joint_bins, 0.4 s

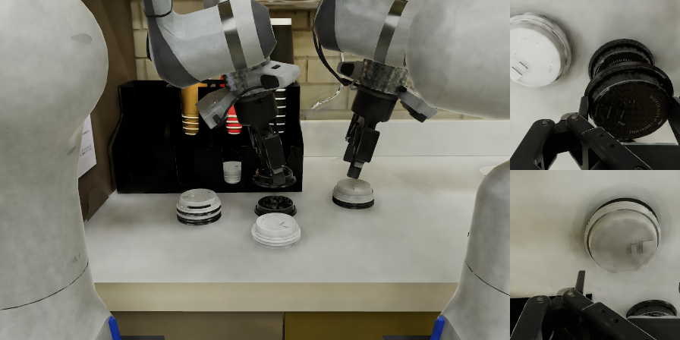R joints -8 8 13 -145 30 155 -108, 467 -166 71, 6 24 -97, -99 10 -3, 87. L joints -39 7 9 -146 -36 159 78, 422 -11 76, 6 -24 -97, 97 24 0, 76. Camera -322 14 352, 94 1 -34, 1 -100 -1

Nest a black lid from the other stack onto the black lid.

128 134 128 130 130 131 126 255 130 137 123 130 115 134 138 106
